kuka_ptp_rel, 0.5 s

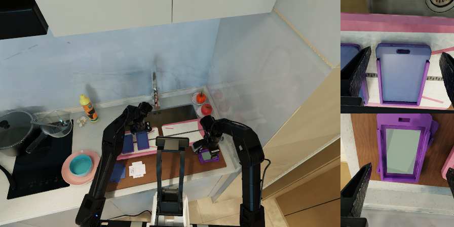R joints 25 108 -91 49 -9 -86, 359 -201 84, 0 1 -100, 95 31 1, 86. L joints -23 131 -136 65 15 -34, 463 179 56, 14 4 -99, 24 -97 0, 77. Camera -104 2 1071, 57 1 -82, 4 -100 1

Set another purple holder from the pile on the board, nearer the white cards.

R: PTP_REL {A1 -2.93, A2 -1.16, A3 5.97, A4 -5.60, A5 1.24, A6 -2.83}
R: GRIP(86.0)
L: PTP_REL {A1 -2.18, A2 -7.96, A3 12.22, A4 -1.96, A5 0.97, A6 -8.96}
